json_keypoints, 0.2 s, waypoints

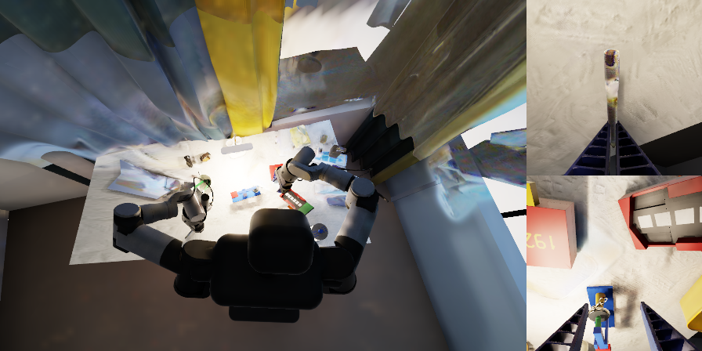R 366 -47 106, -9 24 -97, -94 -33 0, 56. L 142 365 39, -24 18 -95, -60 -80 0, 7. Camera 42 21 1297, 30 0 -95, 3 -100 1
{"right": {"points": [376.1, -76.5, 221.8, 401.7, -34.8, 105.9, 330.0, -59.7, 105.9]}, "left": {"points": [170.7, 343.9, 153.0, 133.5, 354.3, 38.6, 150.0, 376.2, 38.5]}}

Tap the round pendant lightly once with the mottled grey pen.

{"right": {"points": [376.3, -76.5, 221.8, 402.0, -34.7, 105.9, 330.0, -59.7, 106.0]}, "left": {"points": [167.5, 350.2, 145.0, 132.0, 363.3, 30.6, 145.2, 380.6, 30.5]}}
